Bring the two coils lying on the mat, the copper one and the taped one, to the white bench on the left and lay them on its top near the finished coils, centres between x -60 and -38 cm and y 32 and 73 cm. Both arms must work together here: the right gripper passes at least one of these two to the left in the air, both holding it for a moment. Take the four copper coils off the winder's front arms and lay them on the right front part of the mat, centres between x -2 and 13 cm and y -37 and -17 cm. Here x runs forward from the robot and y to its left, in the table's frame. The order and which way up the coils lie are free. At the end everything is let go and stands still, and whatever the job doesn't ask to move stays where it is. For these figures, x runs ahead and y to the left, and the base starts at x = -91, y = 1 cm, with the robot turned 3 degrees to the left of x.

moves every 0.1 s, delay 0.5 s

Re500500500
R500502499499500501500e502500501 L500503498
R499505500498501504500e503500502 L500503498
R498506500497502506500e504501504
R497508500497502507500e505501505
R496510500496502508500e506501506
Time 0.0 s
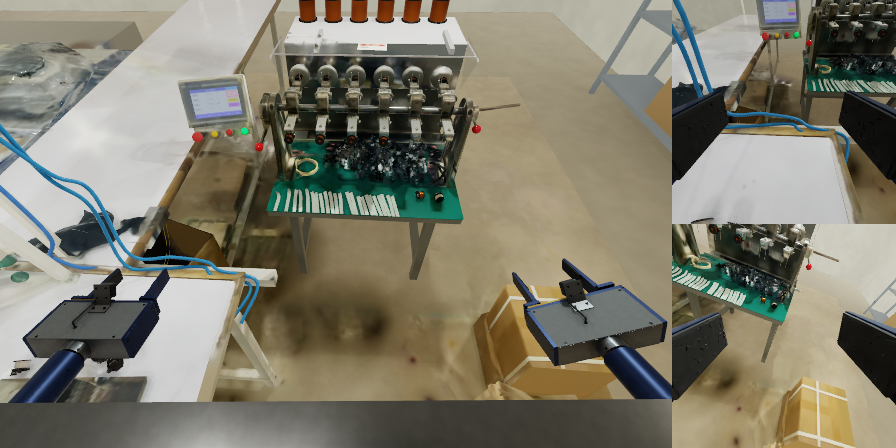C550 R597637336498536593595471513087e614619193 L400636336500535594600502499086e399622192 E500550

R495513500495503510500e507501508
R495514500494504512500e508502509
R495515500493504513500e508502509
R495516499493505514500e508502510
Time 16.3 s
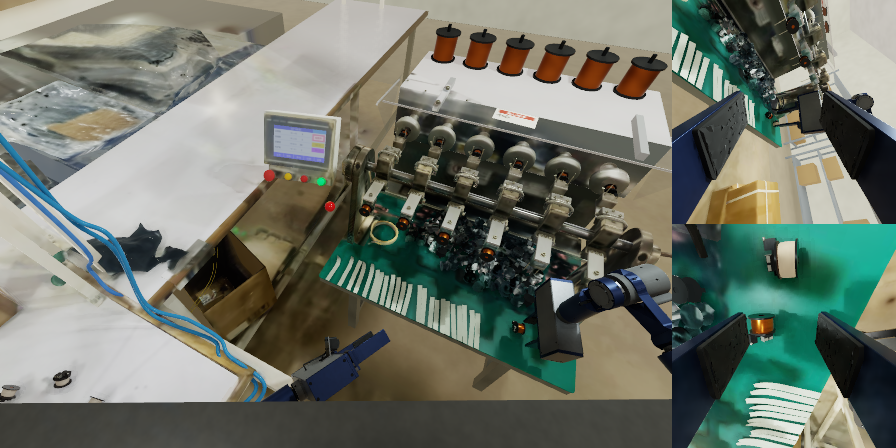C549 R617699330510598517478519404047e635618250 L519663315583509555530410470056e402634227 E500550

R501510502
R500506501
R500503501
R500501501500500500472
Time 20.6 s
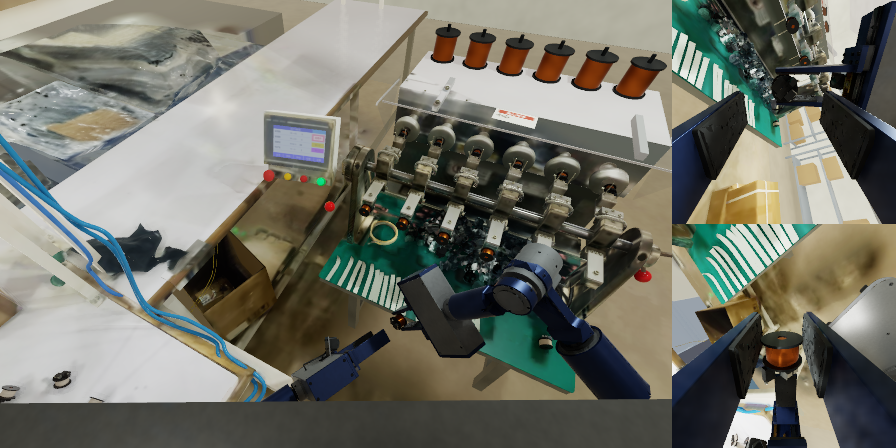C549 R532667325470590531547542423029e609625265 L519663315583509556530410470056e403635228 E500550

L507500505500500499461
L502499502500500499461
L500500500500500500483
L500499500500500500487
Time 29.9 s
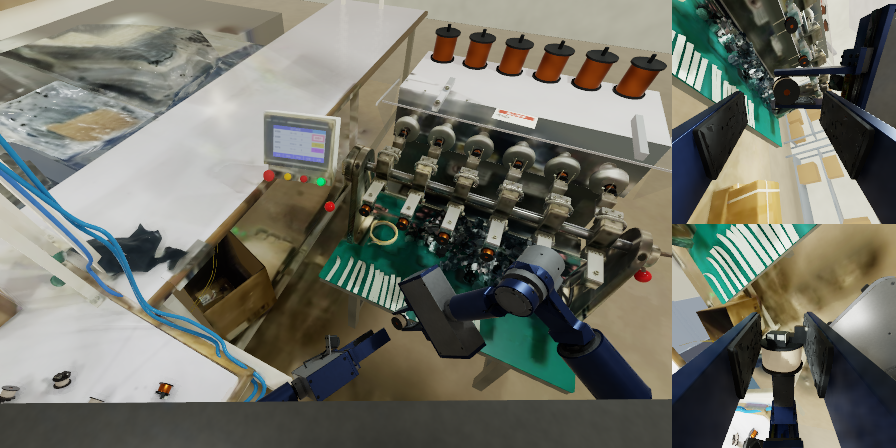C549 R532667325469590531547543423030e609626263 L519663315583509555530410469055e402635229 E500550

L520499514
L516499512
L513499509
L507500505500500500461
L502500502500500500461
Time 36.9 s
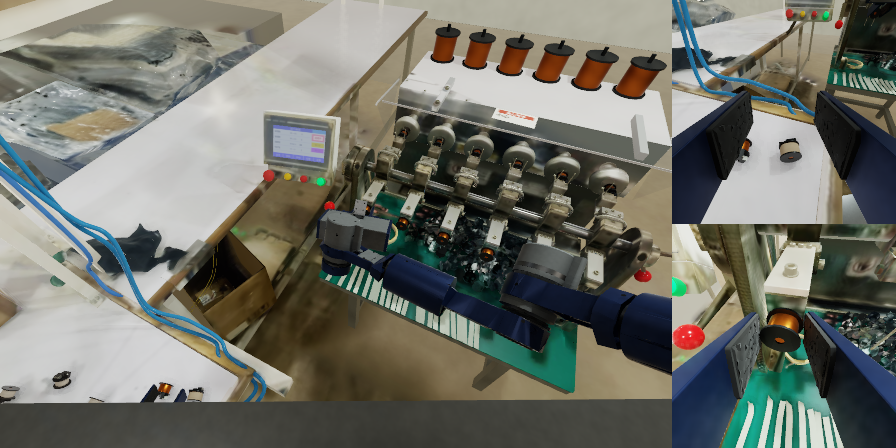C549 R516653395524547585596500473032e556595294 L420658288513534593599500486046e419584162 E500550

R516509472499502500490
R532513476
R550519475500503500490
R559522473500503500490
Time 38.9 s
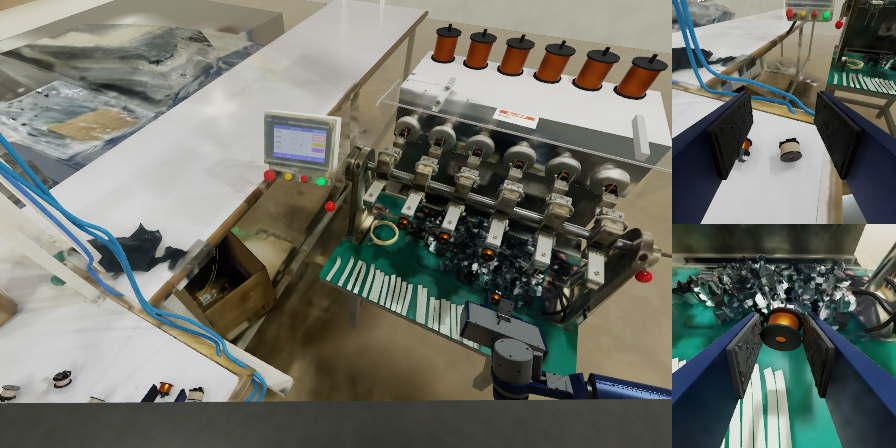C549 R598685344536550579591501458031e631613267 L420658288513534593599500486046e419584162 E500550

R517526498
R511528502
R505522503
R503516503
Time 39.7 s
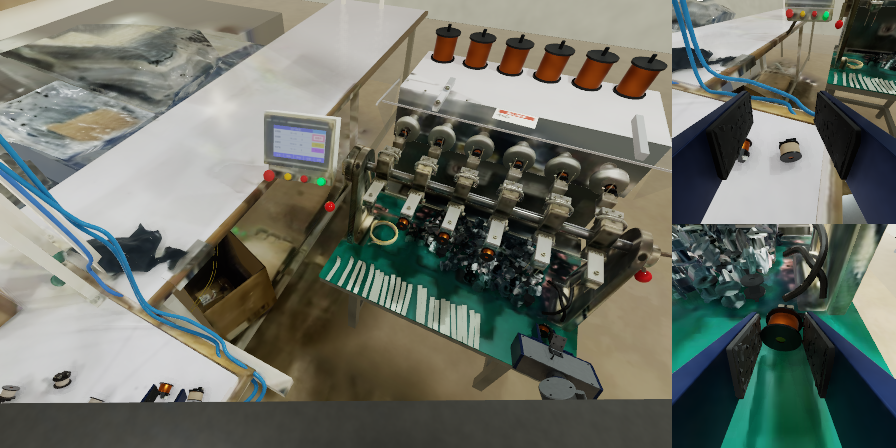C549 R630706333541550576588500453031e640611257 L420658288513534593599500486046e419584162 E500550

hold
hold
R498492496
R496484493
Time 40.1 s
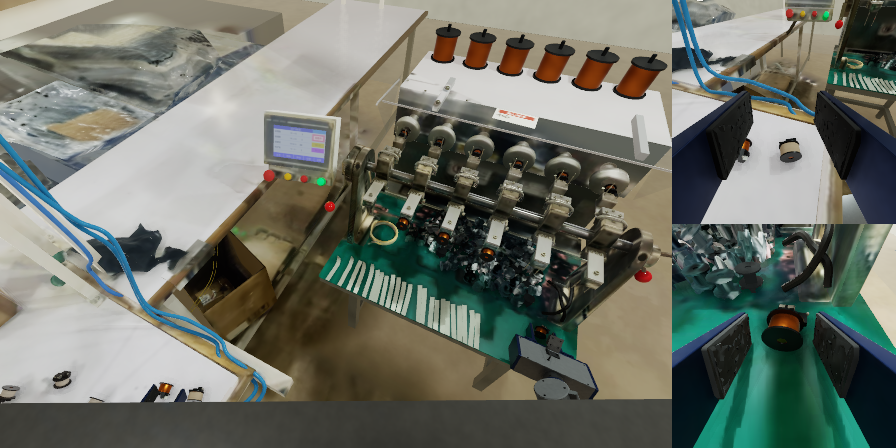C549 R629708333541550576588501453048e639612257 L420658288513534593599500486046e419584162 E500550

R488470492500500500506
R480460491500500500506
R468462501500499500500
R460467512
R450470522501498500500
R446472526
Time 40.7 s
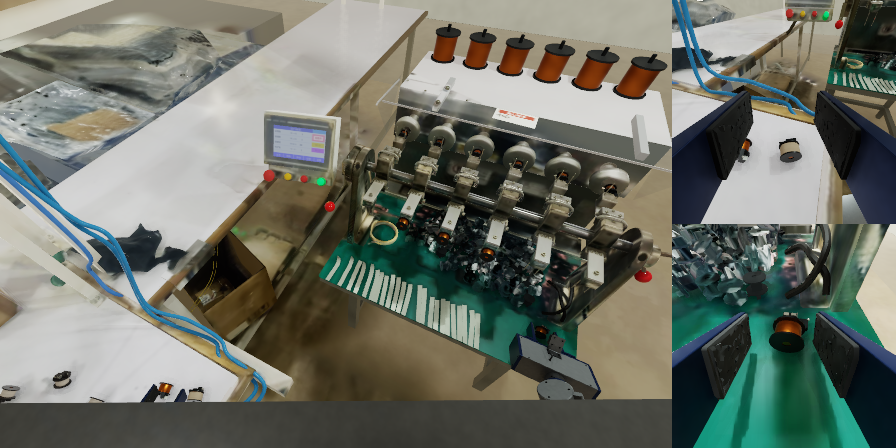C549 R626701331540550576588501453052e641610257 L420658288513534593599500486046e419584162 E500550

R444473527501498501500
R444473527
R445472527501498500500
R444472527
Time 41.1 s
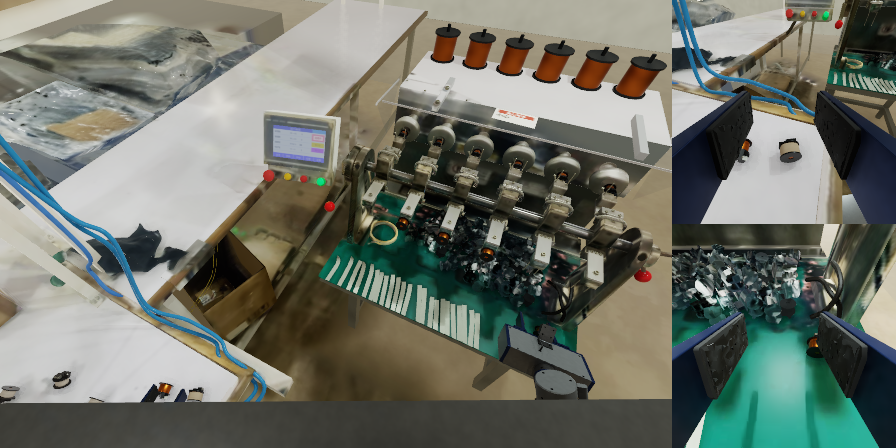C549 R610686335539550577589500455053e638611260 L420658288513534593599500486046e419584162 E500550

R444473527500499500500
R444473527500498501500
R444472527
R444472527501498500500
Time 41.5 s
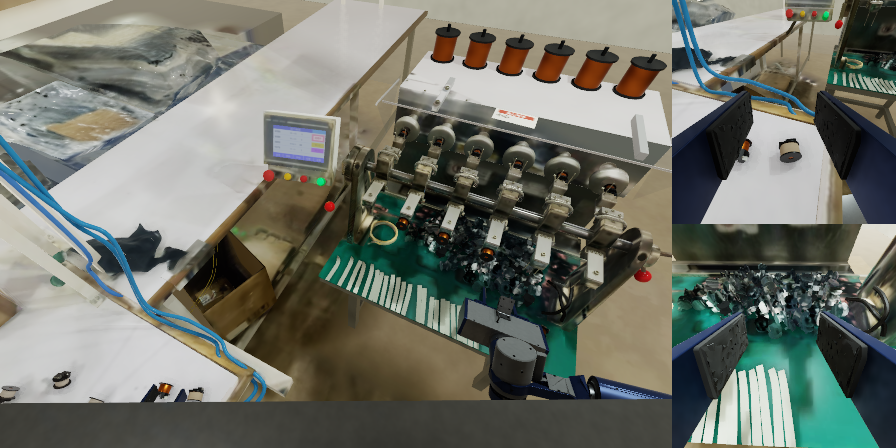C549 R587674347537549579591500458053e624616269 L420658288513534593599500486046e419584162 E500550

R444472527
R445472526501498500500
R453476521
R460479519
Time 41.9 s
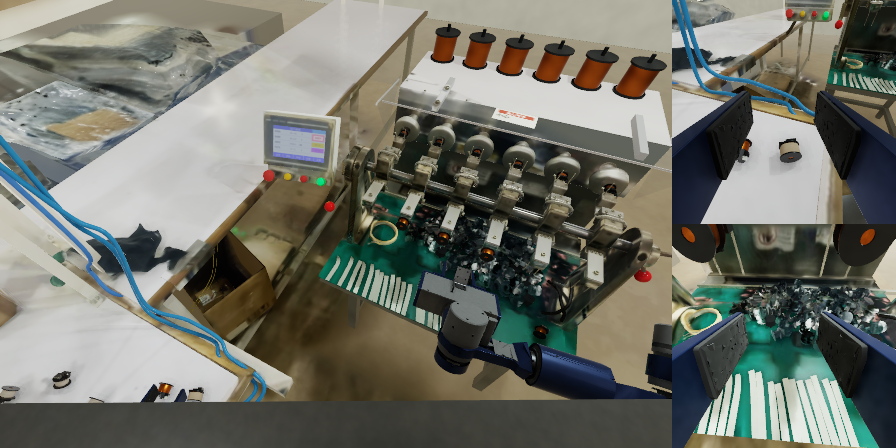C549 R567664357535548580591500460053e608618277 L420658288513534593599500486046e419584162 E500550

R473486513500499500500
R483491508
R493497503
R498499501
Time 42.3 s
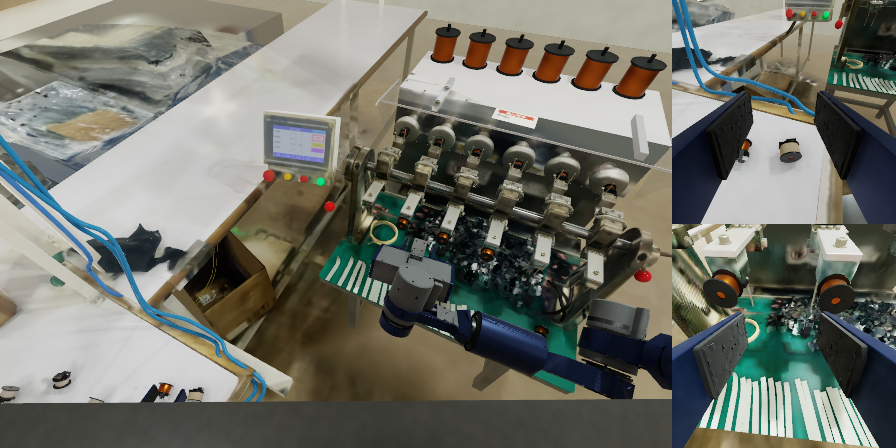C549 R542652369533548581592500462053e586615285 L420658288513534593599500486046e419584162 E500550

hold
hold
hold
R505504509
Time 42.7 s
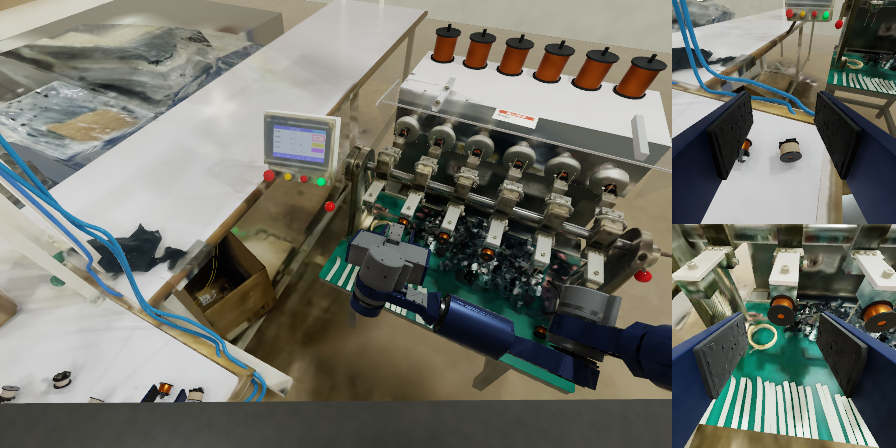C549 R534648372533548582593500463053e577611288 L420658288513534593599500486046e419584162 E500550

R509508518
R510510520501500500500
R508509519
R506507514
R505505510
R503503506
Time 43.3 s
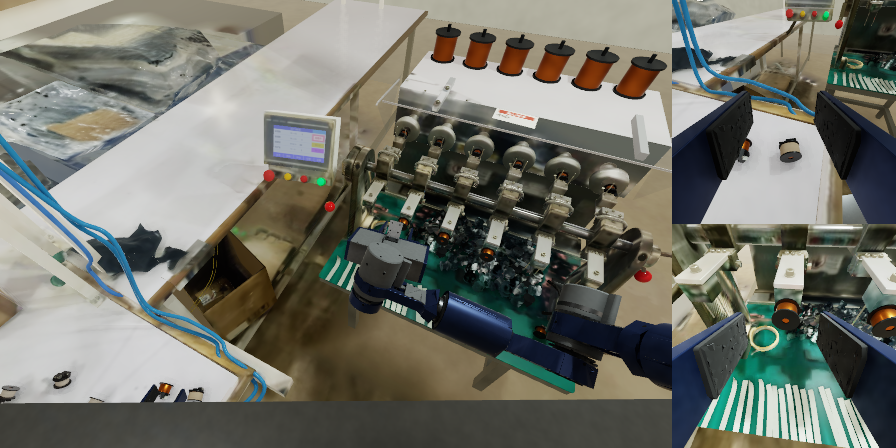C549 R536650376533547582593500463053e577611289 L420658288513534593599500486046e419584162 E500550

R501502503
R500501501500500500464
R500500501500500500464
R501500501500500500485
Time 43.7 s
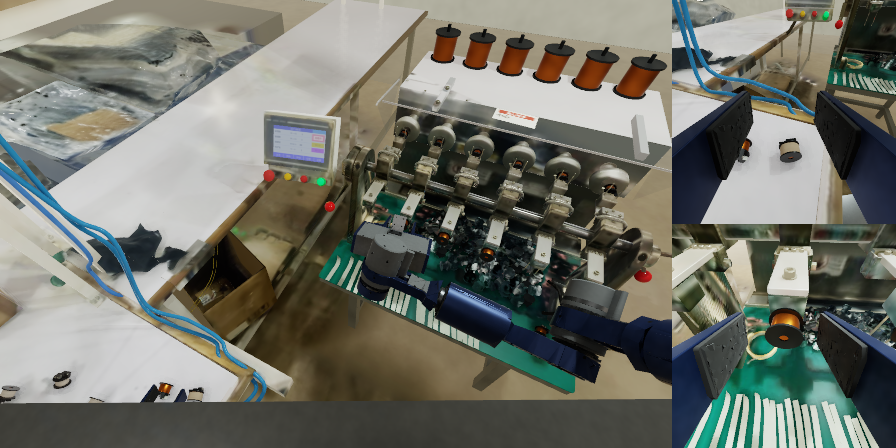C549 R538652382532547582593500463053e578610290 L420658288513534593599500486046e419584162 E500550

R500500500500500500488
R499500500500500500488
R500500501500500500488
R495500491
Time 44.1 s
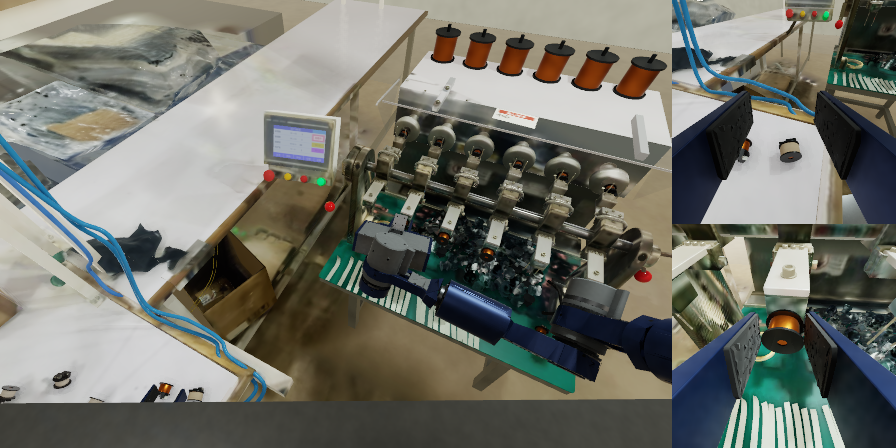C549 R539653383533547582593500463031e578610290 L420658289513534593599500486046e419584162 E500550

R490500481
R493503473
R496506468500500501489
R517514472500501500489
R534520477499501500490
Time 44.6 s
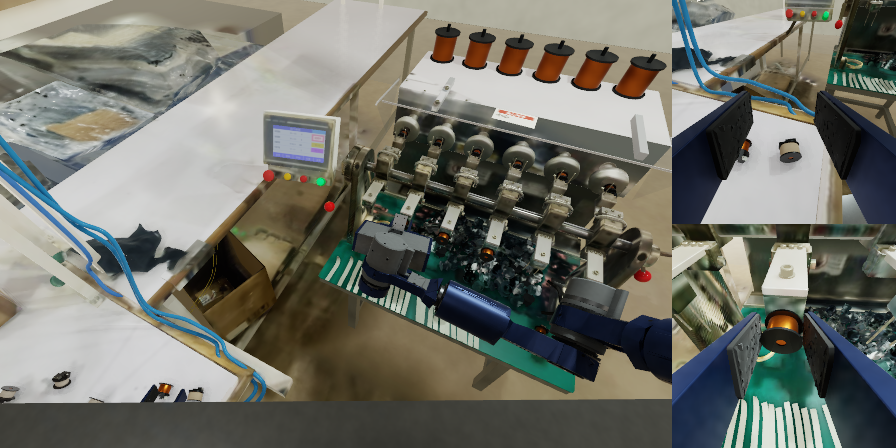C549 R539653383533546582593500463031e578610290 L420658288513534593599500486046e419584162 E500550

R551526477499502500490
R559529475499502500490
R562532474499502500490
R561532474499502500490
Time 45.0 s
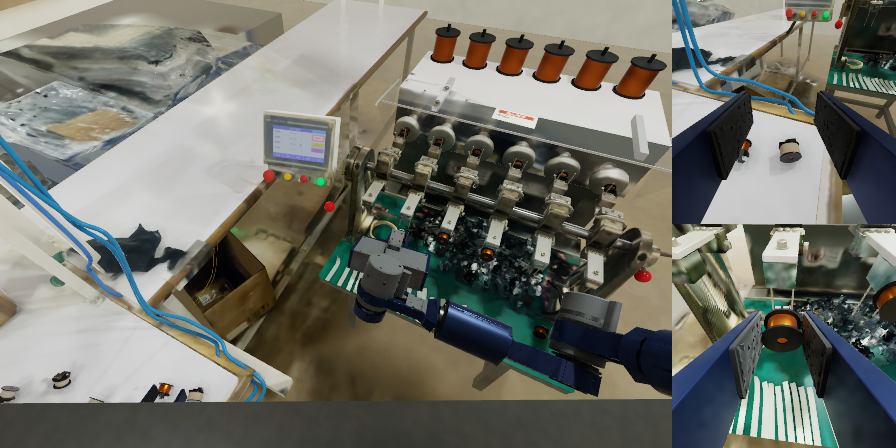C549 R538656371532547582593501463029e582615285 L420658288513534593599500486046e420584162 E500550

R562531473499502500490
R562531474499503500490
R562531474
R561531474499502500490
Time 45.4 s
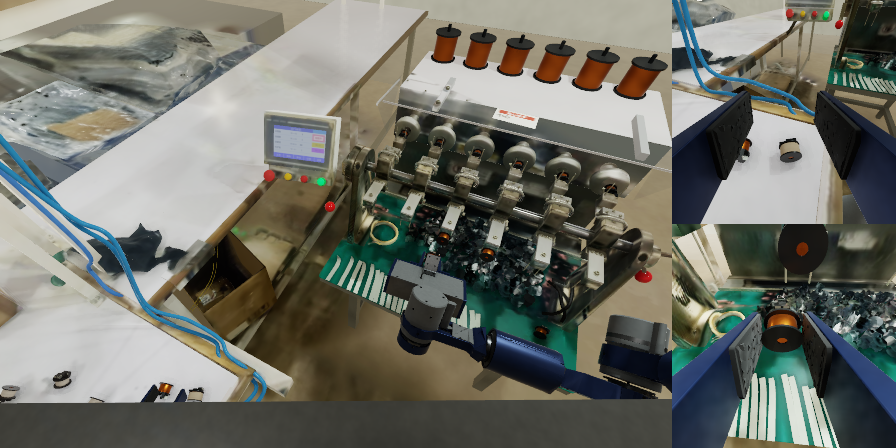C549 R561668361535548581592501460029e601619277 L420658288513534593599500486046e419584162 E500550

R560531474498502499490
R558530475499502499490
R545529483
R531529490499501500490
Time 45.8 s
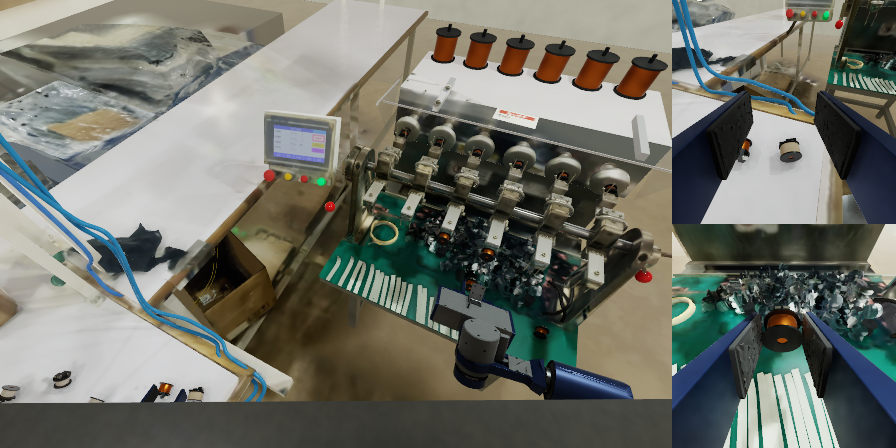C549 R587681350537549579590502457029e621619268 L420658288513534593599500486046e419584162 E500550

R519529498
R513529502
R506523503
R502517503
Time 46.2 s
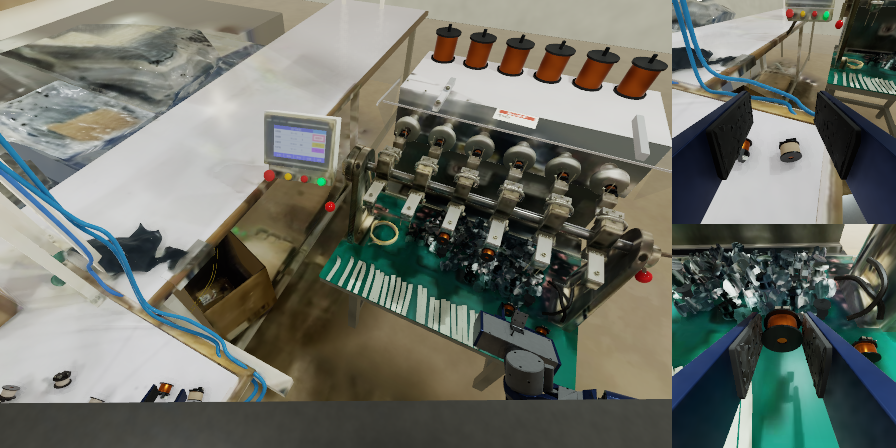C549 R610695340540550577589500454029e633616260 L421658289513534593599500486046e419584162 E500550

R500509503500500500520
R500503501500500500520
R500501500500500500508
hold
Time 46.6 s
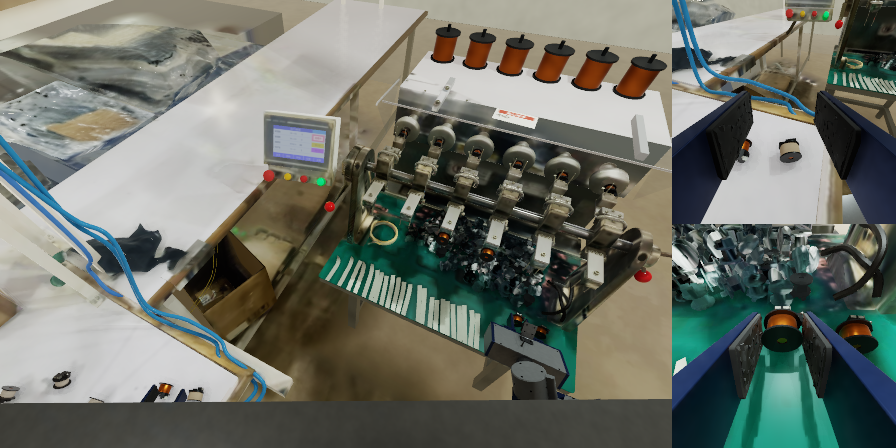C549 R616706340540551576589500453029e632617257 L420658288513534593599500486046e419584162 E500550

hold
hold
R498491496
R496481492
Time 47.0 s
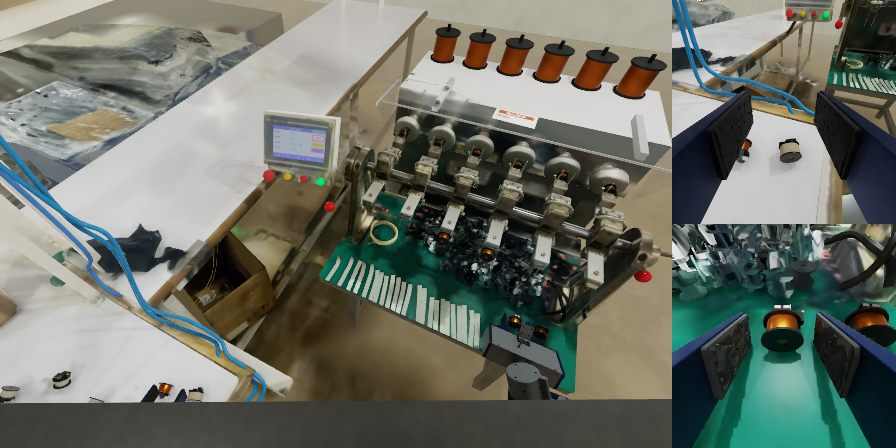C549 R616708341540550577589500454048e630618257 L420658288513534593599500486046e419584162 E500550

R487465491500500500506
R478453491500500500506
R465453502
R457455514501501499500
R450456522
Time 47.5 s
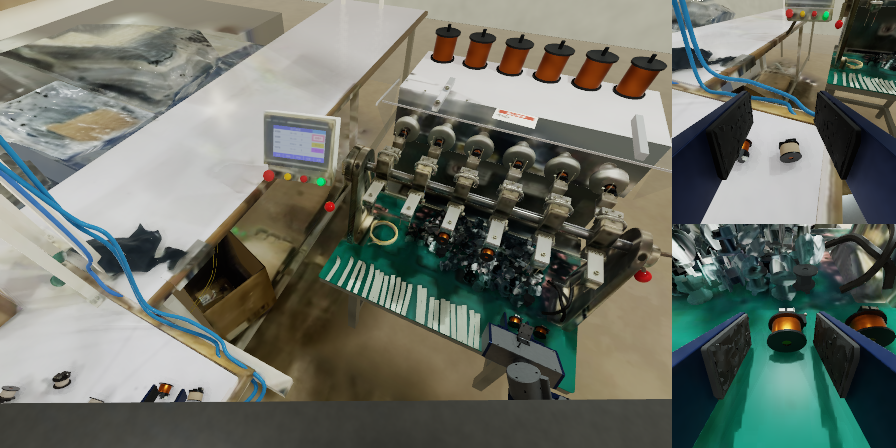C549 R614704340539550577589501454048e631617257 L420658288513534593599500486046e419584162 E500550

R448458524
R448458525501500500500
R448458525
R448457524502500500500
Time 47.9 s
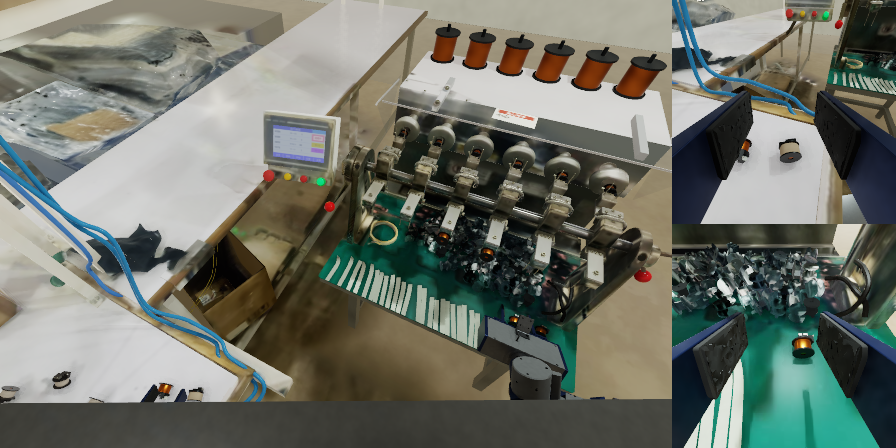C549 R601685340540550577589500453053e631616260 L420658288513534593599500486046e419584162 E500550

R448457524
R454463522
R461468519
R474478512
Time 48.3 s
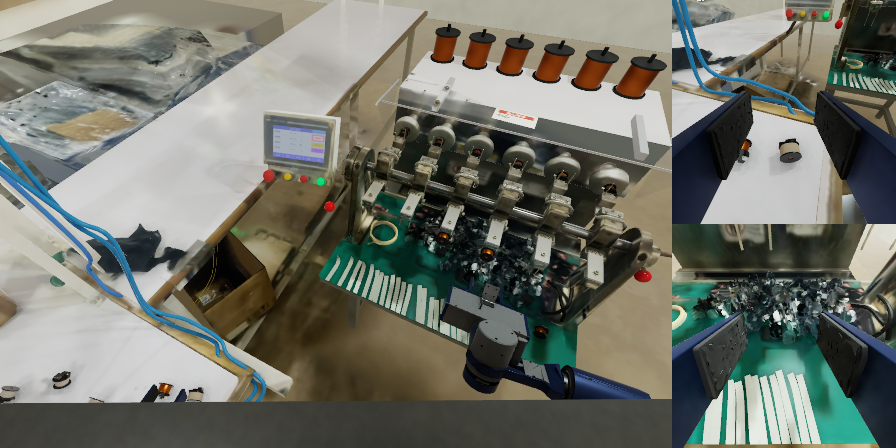C549 R579667350541549577589500454053e615620270 L420658288513534593599500486046e419584162 E500550

R483486507
R493494503
R498498501
hold
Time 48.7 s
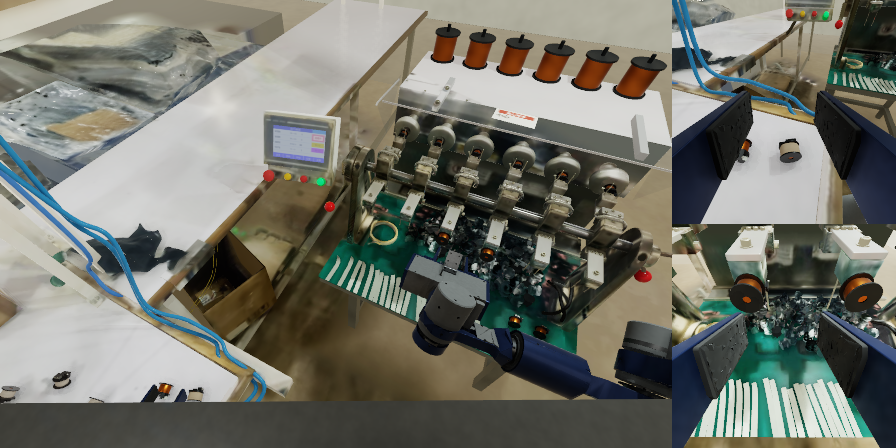C549 R562653358541548578589500454053e600619278 L420658288513534593599500486046e419584162 E500550

hold
R505505508501500499500
R511510516
R512511518
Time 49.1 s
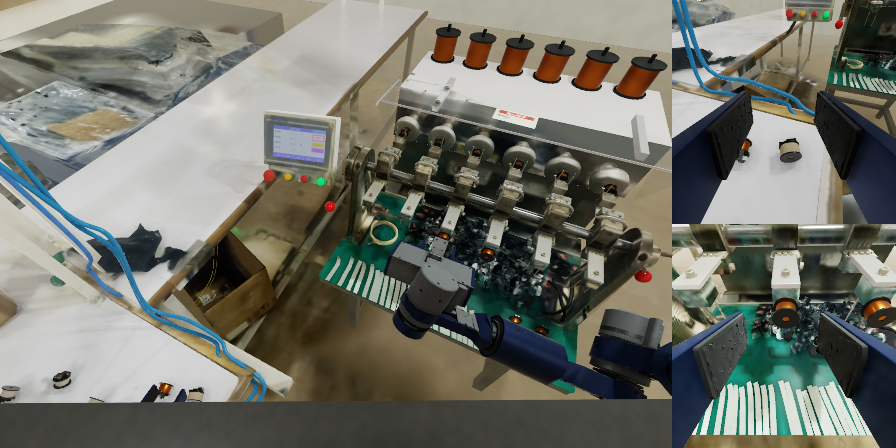C549 R556648361540548578589501454053e593618282 L420658288513534593599500486046e419584162 E500550

R511510518
R508507513
R506505509
R503503505
R502502503
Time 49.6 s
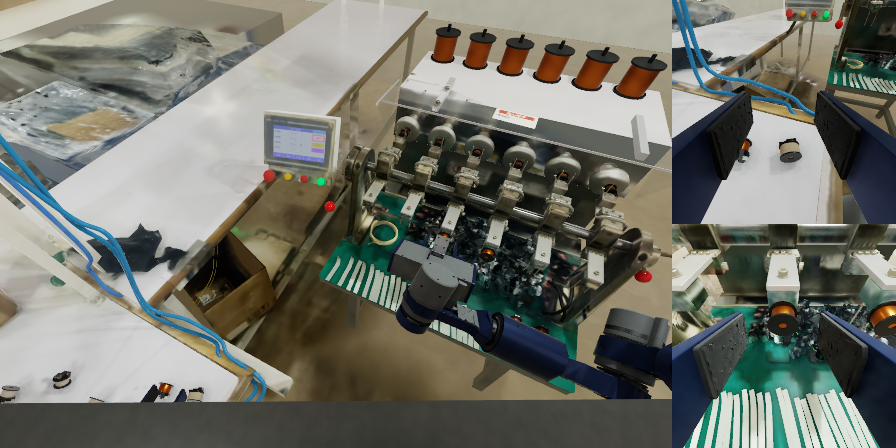C549 R560651366541546578589500454053e595617282 L420658288513534593599500486046e419584162 E500550

R501501502500501500464
R500500501500501500464
R498499501501499501485
R500500500500500500489
